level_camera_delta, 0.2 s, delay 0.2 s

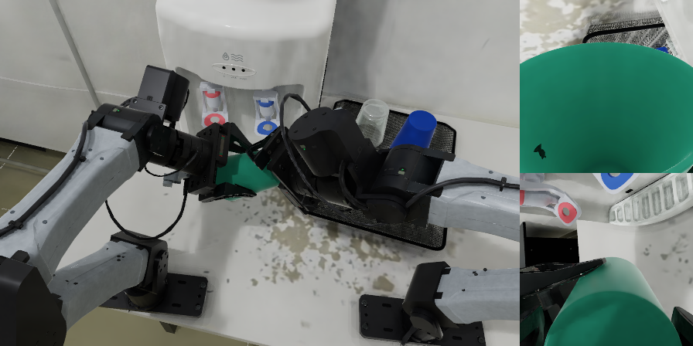R 17 525 384, -55 59 59, 60 77 -22, 79. L -16 553 391, 80 59 10, 8 -28 96, 70. Camera 719, 0 82 58, 100 0 0

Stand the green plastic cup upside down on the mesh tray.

R500500499500500500483 L500500500500500500495
